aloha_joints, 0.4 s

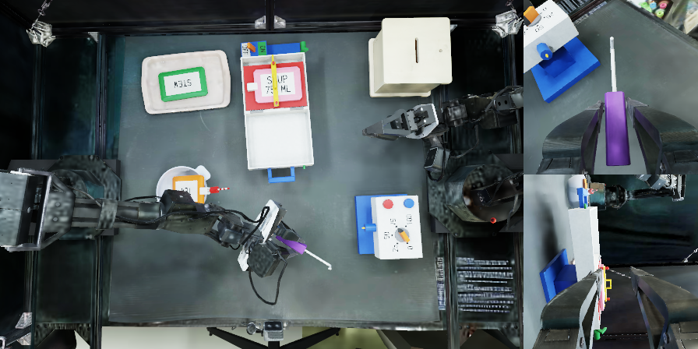R joints -76 16 65 -90 -90 -81, 131 -208 138, -24 97 -1, 0 1 100, 26. L joints -8 16 31 34 -22 -9, -111 -50 108, -32 -82 -48, -84 48 -25, 20. Camera -9 5 871, 7 2 -100, -1 -100 -2
[-0.132, 0.288, 0.535, 0.593, -0.384, -0.154, 0.32, -1.332, 0.283, 1.136, -1.565, -1.570, -1.416, 0.41]

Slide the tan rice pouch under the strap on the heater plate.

[-0.220, 0.486, 0.496, 0.345, -0.431, -0.203, 0.00, -1.332, 0.283, 1.136, -1.565, -1.570, -1.416, 0.42]
